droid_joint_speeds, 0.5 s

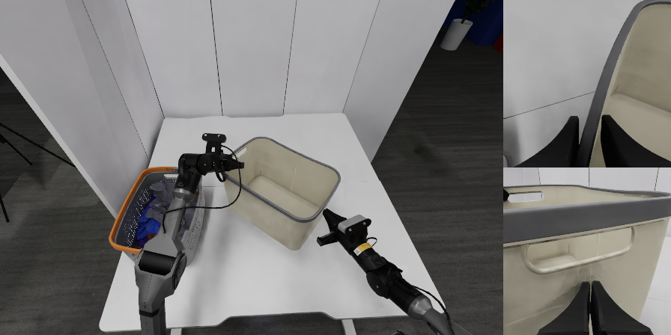R joints 20 61 -29 0 -21 -1, 332 -182 311, 92 37 -13, 37 -93 -2, 0. L joints -14 118 -128 -13 57 3, 540 123 344, 67 -36 -65, -36 -92 15, 16. Camera -73 72 968, 68 -3 -73, -5 -100 0

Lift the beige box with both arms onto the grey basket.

[0.10, 0.02, -0.26, 0.12, 0.10, -0.12, 1.00, 0.06, 0.15, -0.69, 0.06, 0.49, -0.18, 1.00]
